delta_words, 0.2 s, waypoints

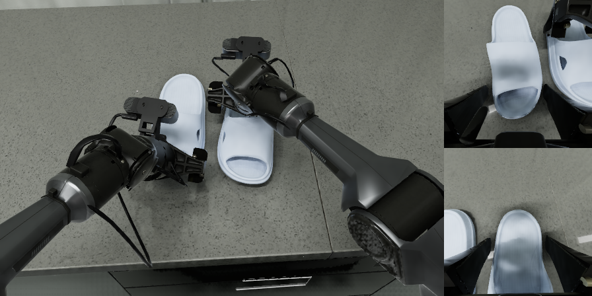R 54 612 475, 5 86 51, 100 -1 -8, 99. L -92 612 354, 14 84 52, 98 -3 -22, 99. Camera 636, 0 85 52, 100 0 0

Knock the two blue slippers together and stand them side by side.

R right 1 up 36 tipaway 1 ccw 1 tipleft 1 open 1 L left 3 up 35 near 25 tipnear 1 open 1
